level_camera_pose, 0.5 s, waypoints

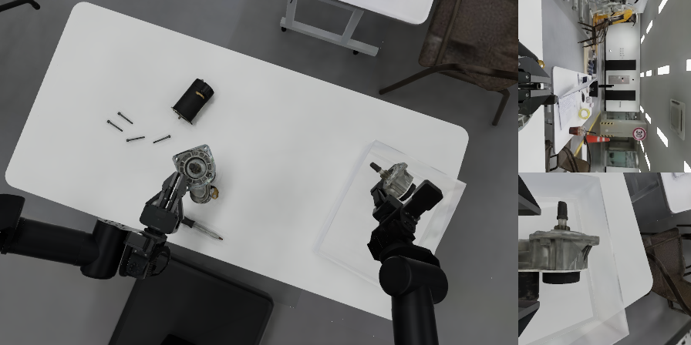R 340 1045 43, 33 83 45, 78 3 -63, 88. L -186 939 82, 38 -1 93, 93 0 -38, 8. Camera 1156, 0 99 10, 100 0 0
R585761261533583545578503437088 L453735270538499593593500462008

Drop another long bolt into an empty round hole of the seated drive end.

R585761261533583544577503437088 L454738270538499593593500462000
